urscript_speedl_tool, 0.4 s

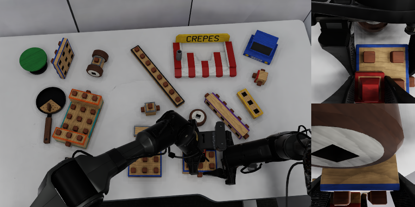R 147 916 222, -72 70 0, -2 -2 -100, 63. L 124 891 239, 36 93 -2, -2 -1 -100, 31. Camera 940, 0 92 40, 100 0 0

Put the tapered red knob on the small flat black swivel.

speedl(in_tool([-0.005, -0.005, -0.002, 0.00, -0.01, 0.00]), a=5) # right
rq_move(197) # right
speedl(in_tool([0.069, -0.021, -0.090, 0.11, 0.16, 0.05]), a=5) # left
rq_move(255) # left
